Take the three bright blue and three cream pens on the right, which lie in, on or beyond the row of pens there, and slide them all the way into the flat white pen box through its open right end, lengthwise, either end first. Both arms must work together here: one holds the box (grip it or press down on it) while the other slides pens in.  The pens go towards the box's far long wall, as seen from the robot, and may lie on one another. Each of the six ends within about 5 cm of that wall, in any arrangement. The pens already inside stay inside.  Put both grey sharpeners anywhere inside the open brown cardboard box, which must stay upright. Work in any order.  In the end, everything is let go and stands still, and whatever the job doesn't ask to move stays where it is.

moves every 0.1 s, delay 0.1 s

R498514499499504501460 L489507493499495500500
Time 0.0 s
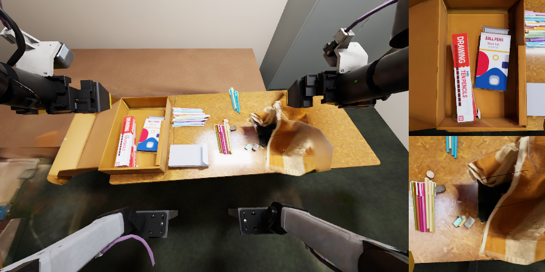C562 R564566311496588548600503503093 L425564304497587550600500507093

R496528498499507501460 L477515486498489499500
R494538497499510501464 L468520480498485499500
R496521500503509500484 L476509484501488500500
R498516504506511500492 L477504485504489502500
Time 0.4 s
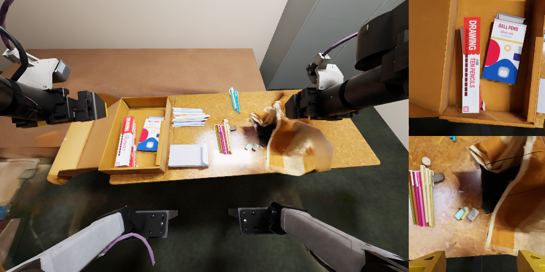C562 R562577309495591541600505500046 L420570300494590544599498516093

R499518505506513499500 L475506484504488502500
R497529502504514500500 L467513479502485501500
R498520503504512500500 L476507485502489501500
R500519505505513500500 L476507487502490502500
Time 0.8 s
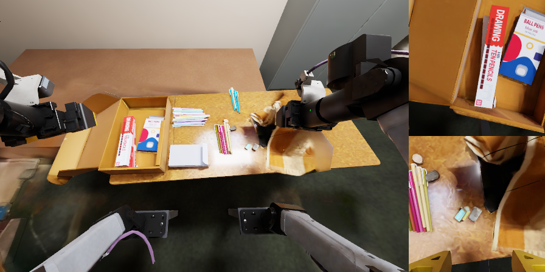C562 R560588308499592540599506490039 L410576293488591541594498533093

R499521506505514500500 L475509486502490502500
R497529503504515500500 L468514480501486502500
R499520503504512500500 L476508486502490502500
R500519504505513500500 L477507487502490503500
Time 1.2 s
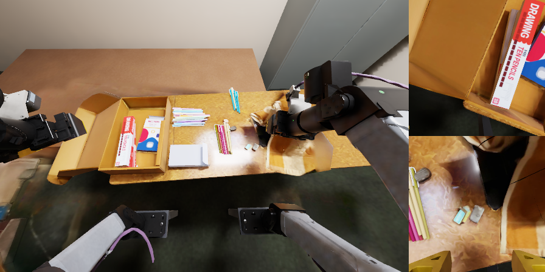C562 R558599307502593538598506480039 L402582288483592536589498546093

R500521506506514499500 L474508486502489503500
R497530503504514500500 L468513480501486502500
R498521504504512500500 L475508485501490503500
R499521506505513500500 L486502493501496503500
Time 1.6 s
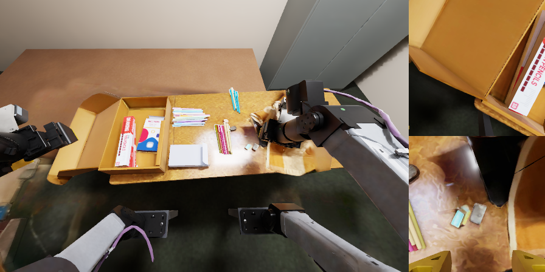C562 R556609306505593536595506470039 L394586282479592533581498558093

R499526507505514500500 L494498500502500503500
R497536503502515500500 L497497500501500503500
R498538503501515500500 L498498500
R499532506502515500500 L498498499
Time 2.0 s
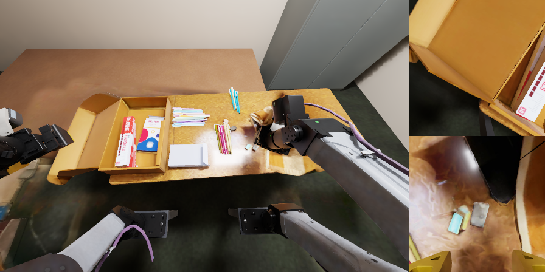C562 R555620305508593535592507461039 L392587281477592533580499560093

R500526507504514499500 L499498499
R500520508504512499500 L499498499
R501515507504510499500 L500498499
R503512507503507499500 L500498499
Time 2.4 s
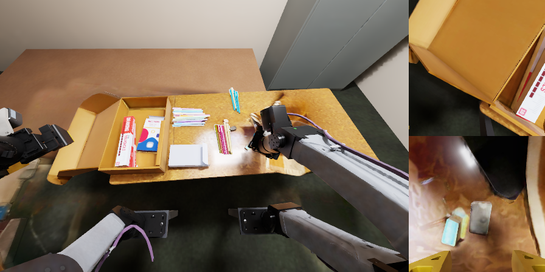C562 R554629305511594533588507452039 L392587282477591533580499560093

R504510506503505498500 L500498499
R504510505502503498500 L500498500
R504509504502503498500
R504509503501503498500
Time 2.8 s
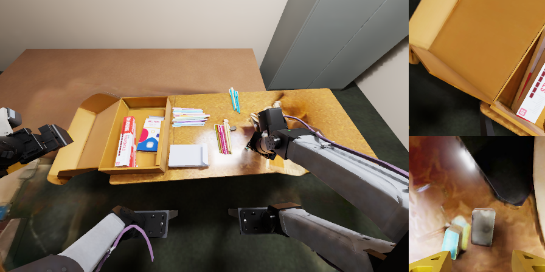C562 R553633307512593535586508449039 L392587282476591534580499560093

R505509503501503498500
R505509502501502498500
R505506501501502498500
R505503501501502498500
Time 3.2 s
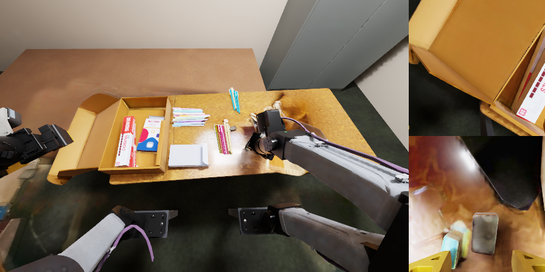C562 R553635308512593535585509449039 L392587282476591534580499560093

R504501501500502498500
R504502500500502498500
R504502499500502498500
R505501500500502498500
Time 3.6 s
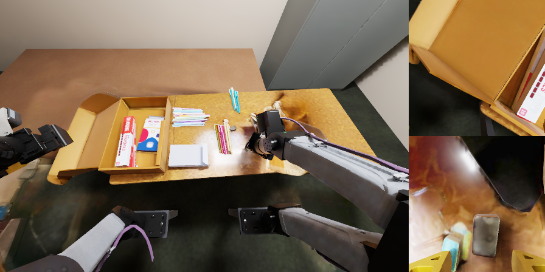C562 R553636308512593536585509449039 L392587281476591534580499560093

R504501499
R503501499
R502501499
hold
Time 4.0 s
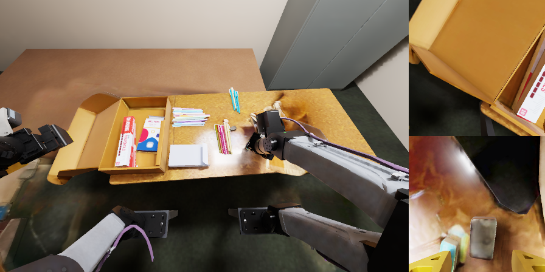C562 R554636308513592536585508448039 L392587281476591534580499560093

hold
hold
hold
R502505503497501500495
R504508506496502499495
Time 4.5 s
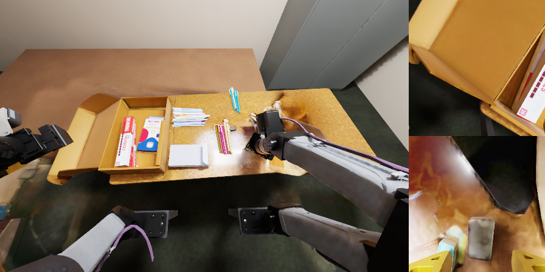C562 R554636308514593535585507447038 L392587281476591534580499560093

R504506507496502499500
R503501512499502500500
R502496516501501500500
R502495516
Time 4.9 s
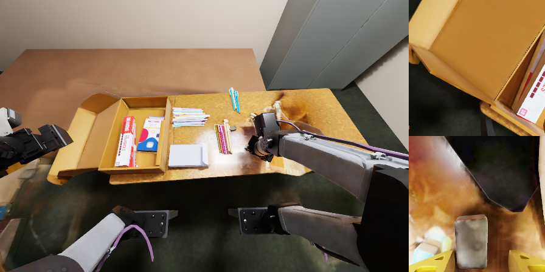C562 R555641306516595527584502446034 L392587281476591534580499560093

R501497514501501500500
R501500512499501500500
R501501511
R500503508498500501500
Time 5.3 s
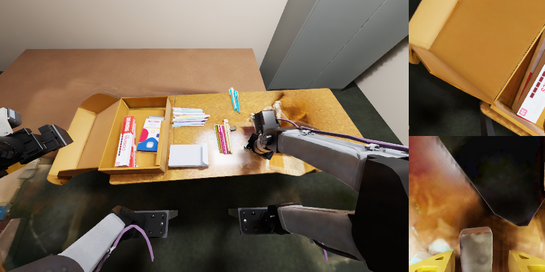C562 R556642308516595527584501445034 L392587281476591534580499560093

R500505503
R500505502
R500505501
R500505502497500501495
R500505502497500501495
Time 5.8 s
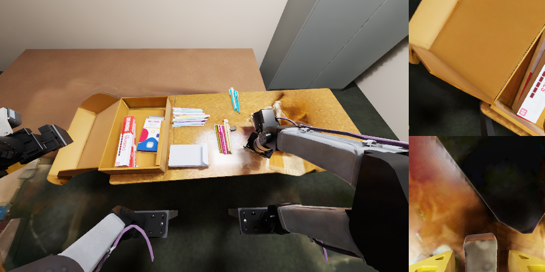C562 R556642309517595527584501445033 L392587281476591534580499560093

R500505501497500501490
R500505499497500500490
R501505498497500500490
R501505496497500500490
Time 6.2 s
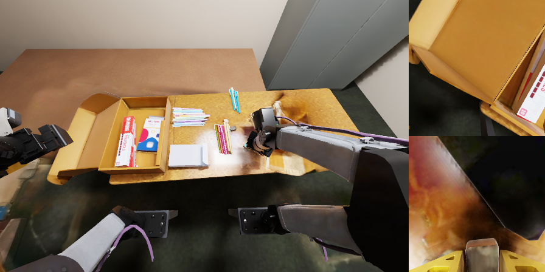C562 R556642311516595527584501445021 L392587281476591534580499560093

R500503495497500501490
R500503495497500501495
R500503495497500500495
R500503495497500500495
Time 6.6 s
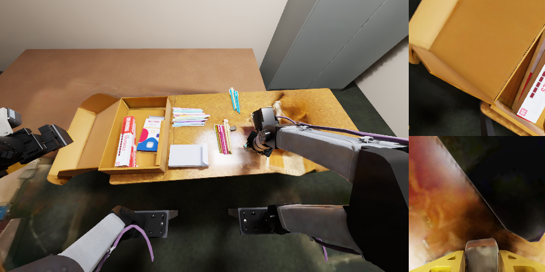C562 R556642311516595527584501445020 L392587281476591534580499560093

R500503495497500501505
R500503495497500501500
R500503495497500500500
R500503495497500500500
R500503495497500501500
R500503495497500501500
R500503495497500500500
R500503495497500500500
R500503495497500501500
R500503495497500501500
R500503495497500500500
R500503495497500500500
R500490495502500501500
R500478495508500502500
R500466496513500502500
R500455499518500503500
R499465501514500502500
